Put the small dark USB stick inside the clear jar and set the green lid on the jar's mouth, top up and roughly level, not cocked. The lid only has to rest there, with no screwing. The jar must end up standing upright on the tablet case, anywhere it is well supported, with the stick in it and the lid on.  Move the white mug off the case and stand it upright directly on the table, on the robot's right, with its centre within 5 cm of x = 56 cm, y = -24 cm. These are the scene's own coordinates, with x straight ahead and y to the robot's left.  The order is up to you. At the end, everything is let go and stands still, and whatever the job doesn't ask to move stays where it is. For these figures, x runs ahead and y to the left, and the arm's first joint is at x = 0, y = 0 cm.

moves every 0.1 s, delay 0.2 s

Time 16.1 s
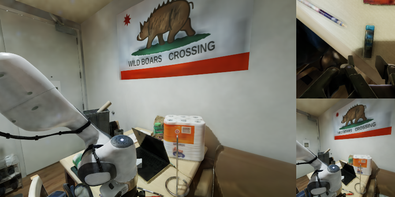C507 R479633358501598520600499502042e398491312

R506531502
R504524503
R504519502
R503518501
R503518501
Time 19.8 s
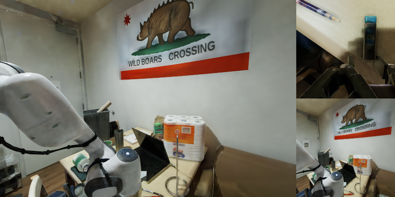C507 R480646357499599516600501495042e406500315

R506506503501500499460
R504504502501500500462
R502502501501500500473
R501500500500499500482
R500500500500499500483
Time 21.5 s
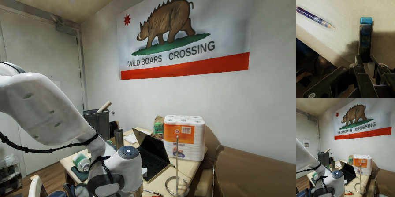C507 R483644361501598518600499499017e406500316

R420469546498474501490
R419473544498473501490
R420476542498473500490
R422481541498473500490
R423485541498473500490
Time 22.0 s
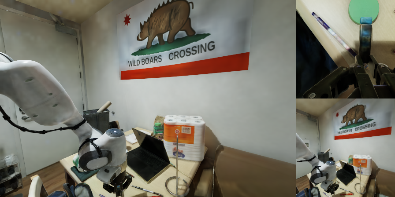C507 R458635383495598519595499532017e395490322

R425490542498473500490
R427492542498473500490
R434495538498475499490
R442496534498477499490
R452498527497485498490
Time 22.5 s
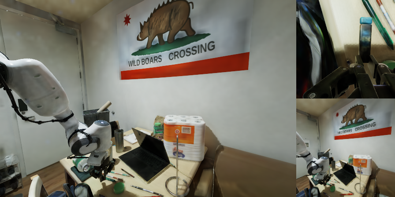C507 R431633404488598516578500562017e388486330

R460500523497491498490
R469502517498496498490
R477503513
R488503505
R496502500
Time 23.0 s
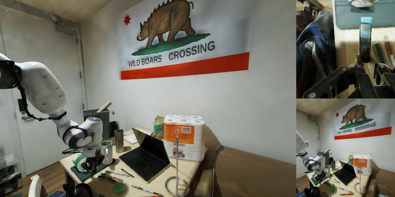C507 R414633416485598513566500575017e385486336

R501501497
R503500496
R503499496
R501499497
R500499498
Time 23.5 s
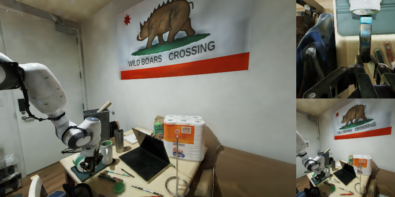C507 R411634418486598512566500575017e385487338

R500498498
R500498498
R500498498
R500498498
R501498499
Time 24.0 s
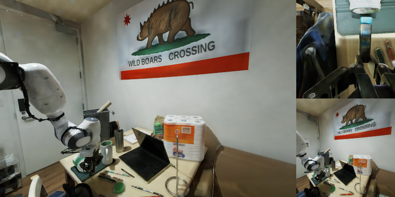C507 R411634418487598512567500574017e384486338

R501498499
R501498499
hold
hold
hold
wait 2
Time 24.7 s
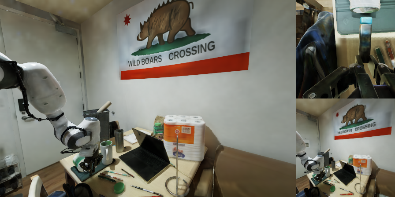C507 R411634418487598512567499574017e384486338

R494505505
R488511510
R480511518
R473511525
R470509529
R471508530
R475508528
R479508527
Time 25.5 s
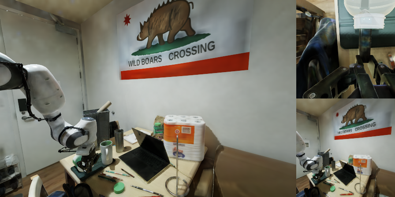C507 R404635422487599511567500575017e383487341

R488508521
R495507516
R500507512
R502507510
R502507509
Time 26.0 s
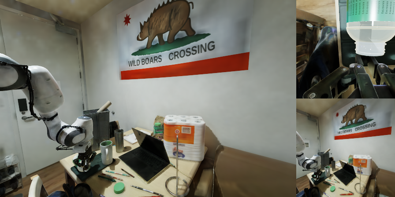C507 R396635428488599511567500575017e380487345

R501507510
R500507509500500501540
R499505507500500501540
R499503504500500501540
R500501501500500500540
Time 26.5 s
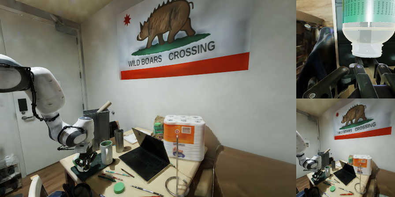C507 R397636430487598512567500574022e381488346

R501499499500500500531
R500498498500500500522
R500498498500500500512
R500498498
R500498498
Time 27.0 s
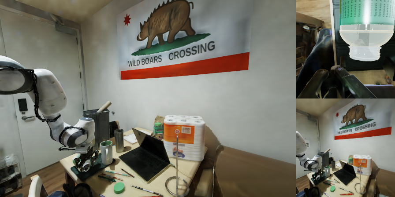C507 R397637431487598512567500574065e382489347

R500498498
R500498498
R500498498
R500498498
R500498498
R500498498
R498499499503500504500
R497500500507500508500
R494502503514500516500
R493504506520500522500
R492508509523500526500
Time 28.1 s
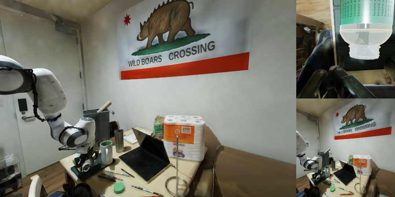C507 R397637430485598513567500574068e383489346

R492509513525500527500
R492508516523501523500
R492505520520501519500
R493501522515501513500
R495498522510501508500
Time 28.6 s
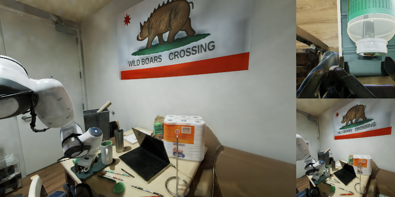C507 R395638428459585534566502575068e403499329

R496497519506501505500
R498496516504501503500
R500496513503501502500
R501497512503501501500
R501499509
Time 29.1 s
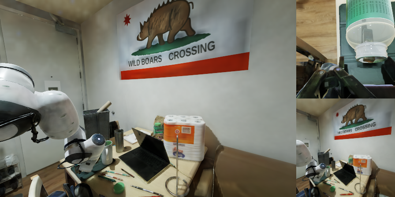C507 R393639430453578541566501575068e410507323

R500501506
R500502503
R500502502
hold
hold
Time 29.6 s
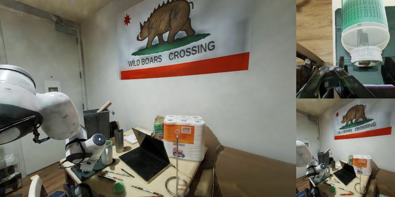C507 R394638433452576543567500574068e411509323

hold
hold
R500500499499500500460
R500500499499500500460
R500500499499500500460
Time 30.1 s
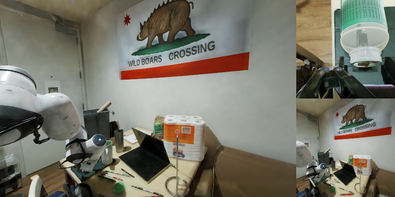C507 R394638434452576544567500574066e412509323

R500500498499500500460
R501500498499500500460
R501500498499500500460
R501500498
R501500498
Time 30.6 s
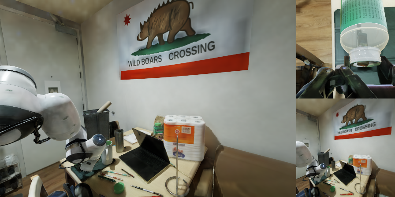C507 R394638434452576544567500574054e411508324

R501500498
R501500498
R500491499498500498490
R500482500496499496490
R499473500491497490490
R496466501487494485490
R494459501482492479490
R494455499479490475490
R497456497479488471490
R500458496480487469490
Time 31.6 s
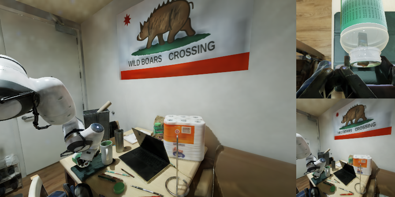C507 R393631436458583536564499577054e403499329

R502463495482485469490
R502469495483484470490
R503476496484484472490
R502481498485484473490
R502486500487483473490
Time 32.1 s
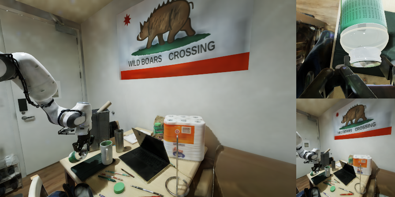C507 R389615439487599510548498587054e374482340

R502489502489482473490
R502492503491481473490
R502494504493481472490
R502497504493480472490
R502499504493480472490
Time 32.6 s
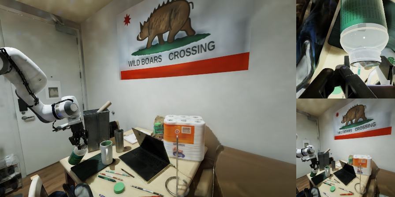C507 R387606442525597496524498597054e362479344

R501501505495481472490
R501504506497481472490
R501511505498482473490
R500518503498483475490
R501526500499487480490
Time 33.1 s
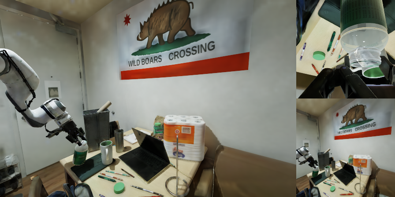C507 R386601445559581502500498600054e356479347

R501532499499490485490
R502529498498494491490
R503525498498496496490
R502520498498497498490
R503516499498497499490
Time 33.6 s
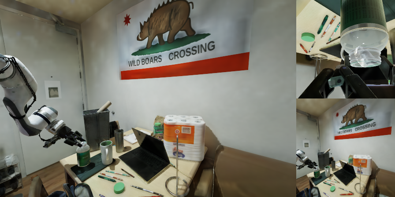C507 R386603446575565510488498599054e354481351

R502515499498497500490
R501516499498497500490
R500515498498498500519
R500513498498498500519
R500508498499499501519
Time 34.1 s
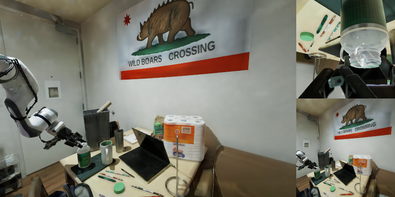C507 R386605446576564511486499599054e355482353

R500502499500500500511
hold
R501498500
R501498500
R500498500
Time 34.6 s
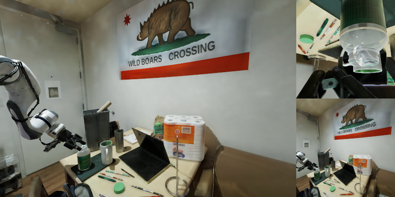C507 R386609446576564511485500599072e356483355

R500498500
R500498500
R500498500
R500498500
R500498500
R500498500
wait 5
R496489498498498505500
R493478496498495509500
R510475485494488517500
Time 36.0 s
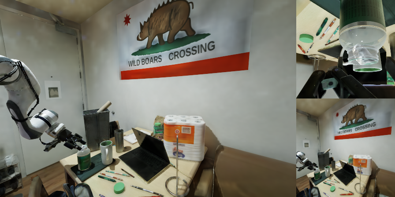C507 R386608446576564511486500599072e356482353

R529474473491481521500
R554483458489477523500
R567491450489475523500
R550496460493482516500
R542501466494482515500
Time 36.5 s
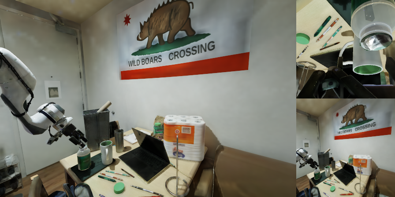C507 R392602443561578515471503596072e355477342

R525502478496486512500
R526504480495485513500
R529502481496486511500
R534505480496485512505
R534507480497485512505
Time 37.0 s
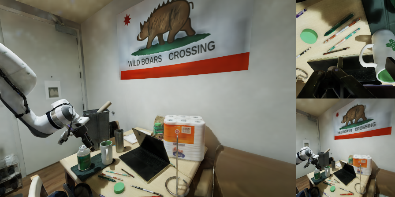C507 R412603429539590517450505587072e356474332

R538511479496484513505
R535513482497484512500
R545525478494482512500
R555535475492481511500
R561549474489479512500
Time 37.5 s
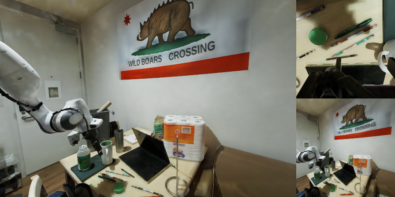C507 R425605418523596516435503576077e361475331

R565559474489479513500
R560566478489480514500
R556570482489480513500
R543568490492485510500
R534565496495490506500
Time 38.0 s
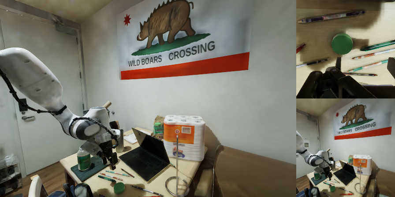C507 R443618405509599506420503560077e377481333

R522555501497494503500
R514545503498496501500
R511530505
R509518506
R509510505
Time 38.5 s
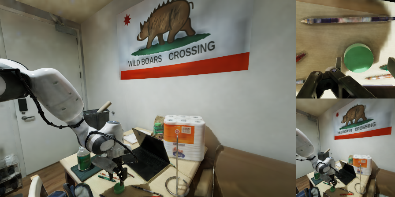C507 R453639401498600500413499550077e396494337

R508506504
R508506502
R507507502
R506507502
R504506502
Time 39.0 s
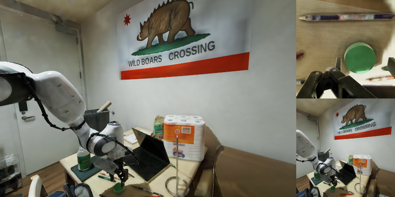C507 R454641402499600500413499549077e397496338

R502504501
R501502500
hold
hold
hold
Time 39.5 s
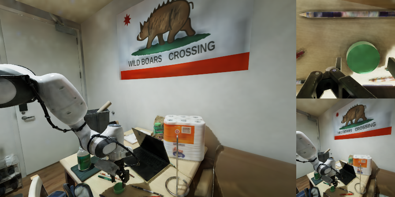C507 R455643402500600500412500548077e398498339

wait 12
R501502502500497501500
R503506505500493501500
R504511505500493501500
R504517506500493501500
R502521505500496501500
R501524504
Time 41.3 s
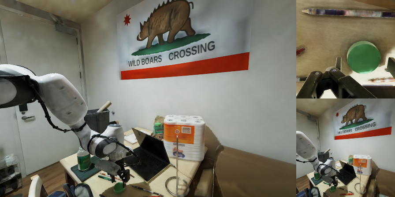C507 R456643402500600499410500544077e398498340

R502520504
R504515504
R505510504
R506507504
R506506504
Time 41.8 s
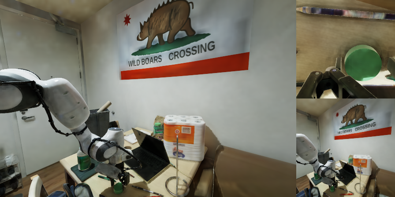C507 R454648402499600499409499541077e400501340

R505506503
R504506503500500500460
R502505502500500500460
R501503502500500500460
R500501501500500499460
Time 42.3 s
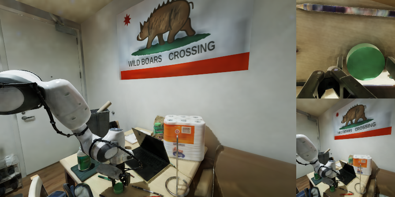C507 R456649403499600500409499541068e401502341

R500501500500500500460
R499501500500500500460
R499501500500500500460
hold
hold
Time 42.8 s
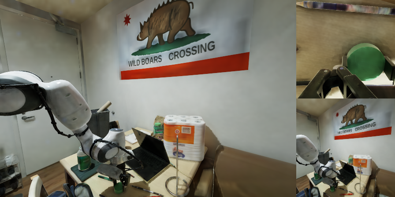C507 R456649403500600500409500541060e401502341

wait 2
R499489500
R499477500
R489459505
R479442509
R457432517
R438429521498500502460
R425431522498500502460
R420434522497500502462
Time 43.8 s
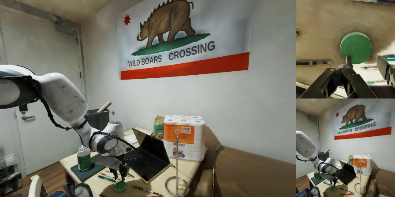C507 R454638410501600502408501539043e396497340

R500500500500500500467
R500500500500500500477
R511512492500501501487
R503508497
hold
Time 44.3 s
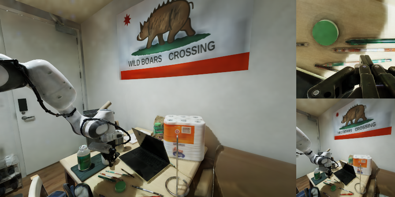C507 R441626418502600502407501538002e386489341

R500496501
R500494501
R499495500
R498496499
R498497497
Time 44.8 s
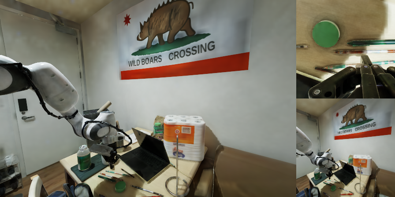C507 R442628419501600502408500538000e388490341

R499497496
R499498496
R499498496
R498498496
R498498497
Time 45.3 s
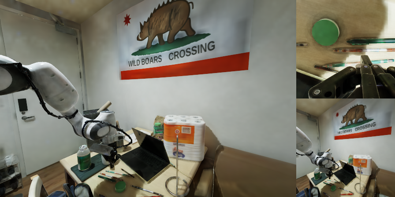C507 R442628419501600503407500538000e388490341

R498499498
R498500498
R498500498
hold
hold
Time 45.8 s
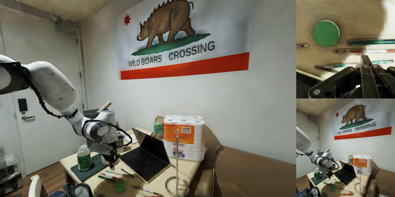C507 R442627418501600502407500537000e388490341

hold
hold
hold
hold
R509506494500499500534
R518512487500498500534
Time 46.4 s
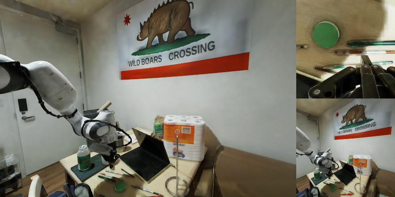C507 R441627418501600502407500537000e388490340

R527520480500496501540
R533528477499495501540
R534537478500494501540
R535542483500493501540
R531542490501494501538
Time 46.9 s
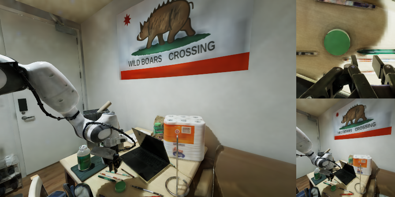C507 R447630410500600500406500535037e390491339

R528540496501495500529
R521530502501496500519
R515521507501497499510
R511513509
R510509509
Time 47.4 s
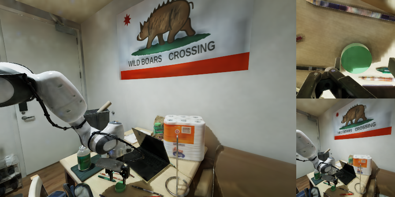C507 R454641403498600499404498529079e397497338

R509508508
R508508508
R506508507
R504507505
R503505503
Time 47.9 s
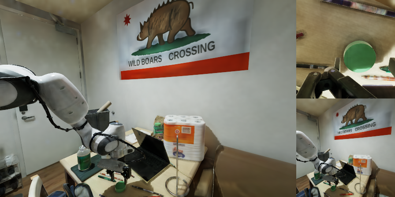C507 R456641404499600499404499528080e399498339

R502502501
hold
R500498499
R499498498
R499498498
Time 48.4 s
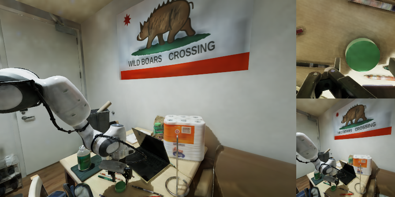C507 R457644406499600500404499528080e400501340

R498498498
R498498498
R498498498
R498498498
R498498498
R498498498
R498498498
R498498498
R498498498
R499499499
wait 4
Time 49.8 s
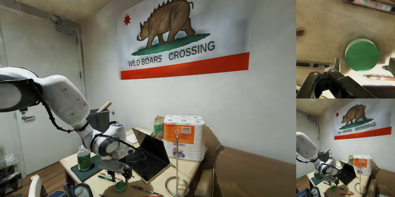C507 R457643406499600500404500527080e400500340

R502504501501503500500
R504508502501505500500
R503512502501506500500
R502517503501505501500
R500520504501504501500
R499522505501503501500
R500519506
R501514507
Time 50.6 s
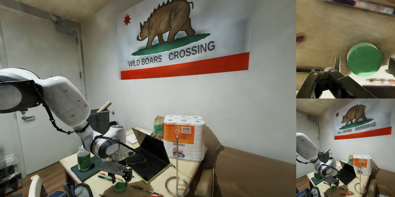C507 R457646404499600500405499530080e400501340

R502510507
R503507507
R503506507
R503506506
R503506505500501500460
